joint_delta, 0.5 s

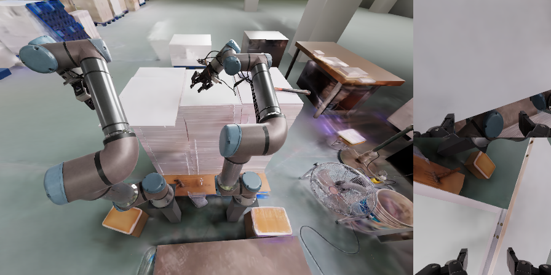R joints 91 -92 74 -75 -48 -13, 468 45 100, 3 67 -74, -28 72 63, 56. L joints 116 -102 69 -42 -108 217, 218 438 116, -9 -37 -93, -13 -92 38, 88. Camera -340 -4 567, 66 -2 -75, -2 -100 1

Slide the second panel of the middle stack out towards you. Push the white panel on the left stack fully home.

R491515491435467523444 L392402561455548347500
